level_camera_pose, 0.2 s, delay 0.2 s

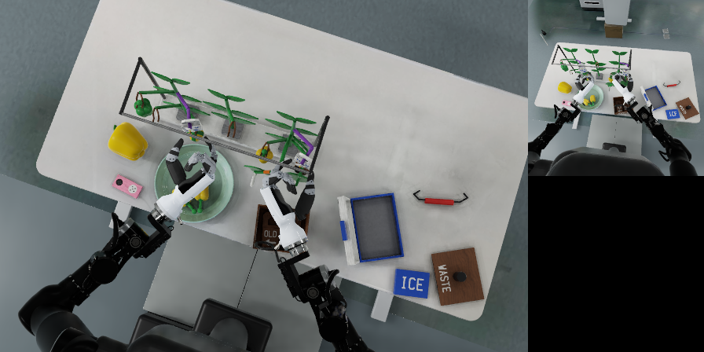R 79 1308 191, 46 27 85, -88 1 47, 45, tips -27 112 188, -31 178 207, -38 125 157, -59 130 148, -79 136 140. L -157 1323 254, -9 -2 100, 100 -1 9, 46, tips 9 109 197, 11 187 203, 23 127 151, 45 133 146, 66 138 140. Camera 1560, 0 99 13, 100 0 0
R520827298546527585412501547045t500500500i500500500m500500500r500500500l500500500 L461831314491498600600499509046t500500500i500500500m500500500r500500500l500500500

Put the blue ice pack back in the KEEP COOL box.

R519826295546527584412501548051 L461831314491498600600499509051i500499500
